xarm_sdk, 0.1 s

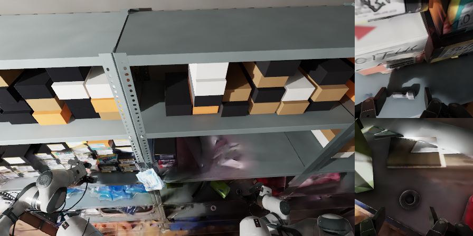R 446 -487 70, 53 31 -79, 51 -86 0, 72. L 363 519 390, 45 -7 -89, -15 -99 0, 63. Camera -104 -34 1430, 69 4 -72, 5 -100 -1
right.set_servo_cartesian([446.5, -486.7, 70.0, -180.0, -37.8, 30.8])
right.set_gripper_position(687)
left.set_servo_cartesian([362.6, 518.7, 390.5, 179.8, -27.2, -8.7])
left.set_gripper_position(603)

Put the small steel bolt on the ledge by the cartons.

right.set_gripper_position(682)
left.set_servo_cartesian([358.4, 518.9, 399.3, 179.9, -27.1, -8.8])
left.set_gripper_position(597)
